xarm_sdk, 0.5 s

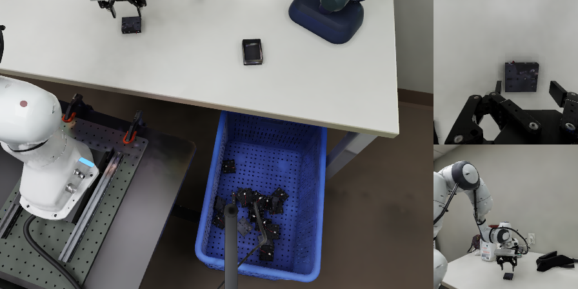R 502 26 57, 0 0 -100, -37 93 0, 78. Camera -152 -481 831, 37 12 -92, 30 -95 0
arm.set_servo_cartesian([501.6, 25.8, 56.8, 179.9, 0.0, -158.5])
arm.set_gripper_position(745)

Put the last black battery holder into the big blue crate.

arm.set_servo_cartesian([504.8, 25.5, 20.0, 180.0, -0.2, -158.4])
arm.set_gripper_position(743)
